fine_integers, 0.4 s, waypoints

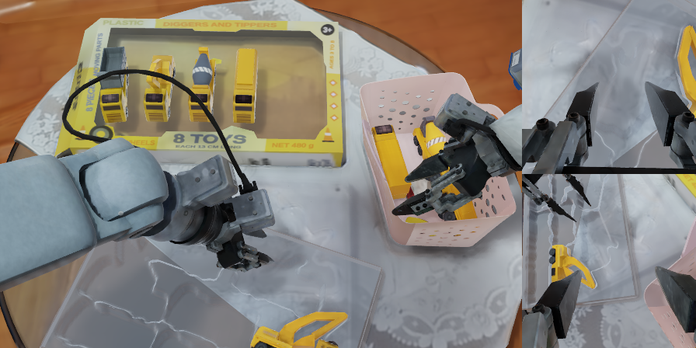R 408 -217 226, 22 58 -79, 71 -64 -28, 64. L 438 -42 113, -1 -53 -85, -100 5 -2, 39. Camera 99 71 931, 48 -15 -86, -30 -95 0
40798,-21733,22576,-24066,-9434,-5971,6410,43791,-4202,11252,18596,-19581,5514,3900

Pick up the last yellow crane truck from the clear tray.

40825,-21704,22581,-24042,-9488,-5987,6466,38009,-3480,10996,15228,-21929,4335,3284
